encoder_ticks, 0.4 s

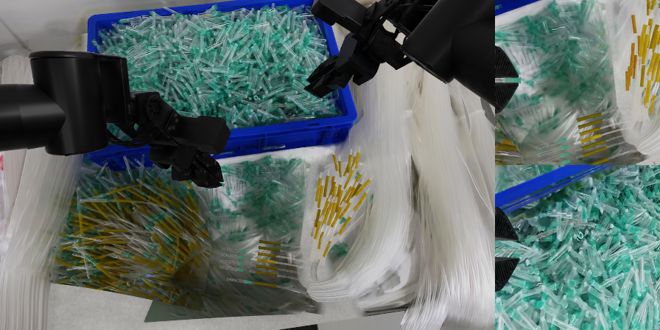R joints 78 -152 -75 -73 -58 41 47, 583 -58 182, 10 43 -90, 98 -22 0, 17. L joints 67 126 53 -118 50 26 -41, 372 115 124, -10 -43 -90, -98 19 1, 4. Camera 157 17 803, 35 5 -93, 14 -99 0
2941,315,1192,1216,1388,2510,2579,17,2806,3483,2650,700,2612,2348,1585,4

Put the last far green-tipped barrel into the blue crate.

2935,332,1191,1194,1386,2515,2576,18,2793,3489,2660,744,2606,2329,1542,0
